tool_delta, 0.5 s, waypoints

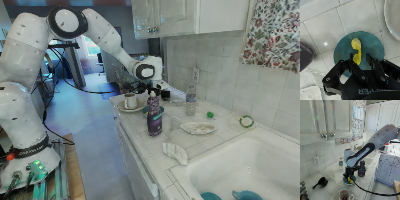R -13 438 853, -10 100 -1, -9 0 100, 46. Camera 476, -3 39 92, 100 8 0

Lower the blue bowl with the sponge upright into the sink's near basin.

R521543427534481502489
